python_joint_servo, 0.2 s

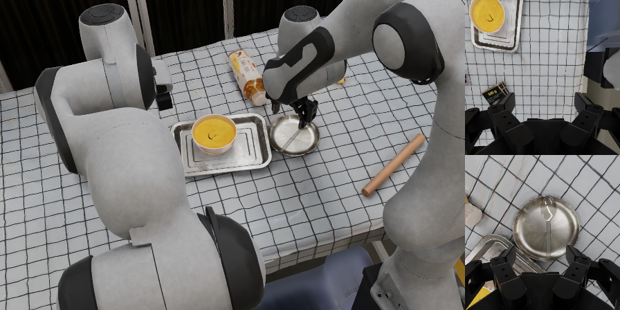R joints 6 13 7 -140 1 151 23, 472 -129 88, -2 3 -100, -82 -58 0, 72. L joints -1 -40 1 -154 0 113 45, 326 250 306, -2 -1 -100, -100 0 2, 85. Camera -402 235 1225, 57 -14 -81, -27 -96 -3
right.servo_j([0.111, 0.221, 0.129, -2.435, 0.009, 2.642, 0.400])
right.gripper.move(0.072)
left.servo_j([-0.009, -0.695, 0.013, -2.695, 0.003, 1.977, 0.782])
left.gripper.move(0.085)

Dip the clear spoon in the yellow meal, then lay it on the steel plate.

right.servo_j([0.103, 0.099, 0.143, -2.462, 0.062, 2.539, 0.374])
right.gripper.move(0.085)
